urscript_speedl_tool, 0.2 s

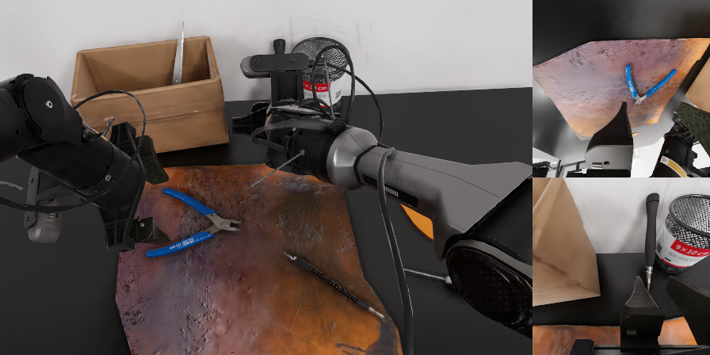R 16 524 520, -3 63 77, 100 0 4, 38. L -141 484 333, 32 92 22, -10 -20 97, 73. Camera 575, -1 79 61, 100 2 0

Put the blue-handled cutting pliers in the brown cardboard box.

speedl(in_tool([0.000, 0.000, 0.000, 0.00, 0.00, 0.00]), a=5) # right
rq_move(157) # right
speedl(in_tool([0.025, -0.026, 0.065, 0.21, 0.04, -0.43]), a=5) # left
rq_move(68) # left
